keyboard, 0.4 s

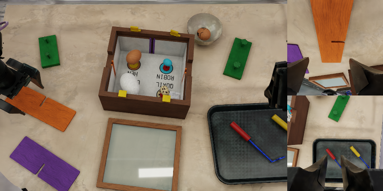R 311 613 277, -5 71 70, 100 -1 8, 29. L -346 780 330, 1 100 0, 44 0 90, 90. Camera 855, 0 92 40, 100 0 0

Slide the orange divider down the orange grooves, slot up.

L> a10 f3 w5 x1
